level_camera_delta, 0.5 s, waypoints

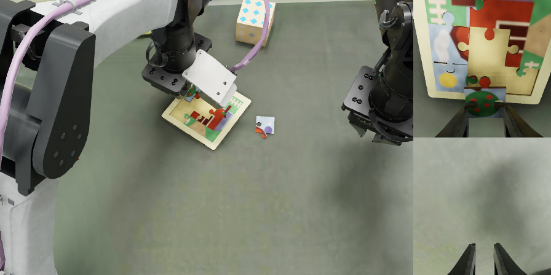R 205 599 268, -1 100 -1, 87 0 -49, 14. L -65 681 393, 0 100 2, -50 2 -87, 28. Camera 718, -3 92 40, 100 3 0

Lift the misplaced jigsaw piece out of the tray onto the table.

R501494495501500500499 L507512500498509500496
